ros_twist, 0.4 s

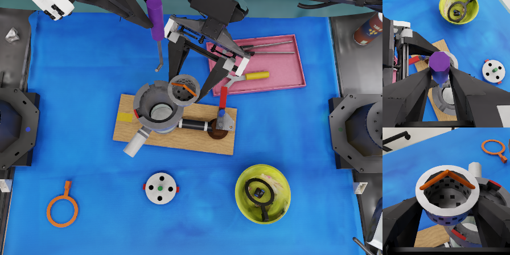R 35 2 233, -80 44 -41, 47 88 1, 45. L 59 48 408, -38 -61 -70, -87 50 3, 16. Camera -129 7 668, 21 -3 -98, 1 -100 3

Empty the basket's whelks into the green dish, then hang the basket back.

right_twist: {linear: {x: 0.003, y: 0.004, z: -0.001}, angular: {x: 0.02, y: 0.01, z: 0.00}}
right_gripper: {position: 0.000}
left_twist: {linear: {x: 0.000, y: 0.000, z: 0.000}, angular: {x: 0.00, y: 0.00, z: 0.00}}
left_gripper: {position: 0.000}
